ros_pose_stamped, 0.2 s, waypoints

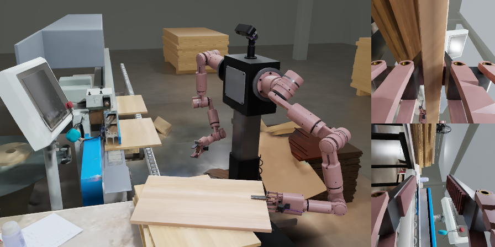R 259 -60 66, 69 72 11, -8 -7 99, 44. L 242 596 130, 86 -52 0, 0 0 100, 15. Camera 935 1679 923, -32 -88 -34, -94 34 0
right_pose: {position: {x: 0.2587, y: -0.0597, z: 0.0662}, orientation: {x: 0.248, y: 0.621, z: 0.688, w: 0.281}}
right_gripper: {position: 0.0438}
left_pose: {position: {x: 0.2416, y: 0.5963, z: 0.1305}, orientation: {x: 0.615, y: 0.347, z: 0.349, w: 0.616}}
left_gripper: {position: 0.0151}

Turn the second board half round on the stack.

right_pose: {position: {x: 0.2586, y: -0.0596, z: 0.0662}, orientation: {x: 0.248, y: 0.621, z: 0.688, w: 0.281}}
right_gripper: {position: 0.0447}
left_gripper: {position: 0.0000}
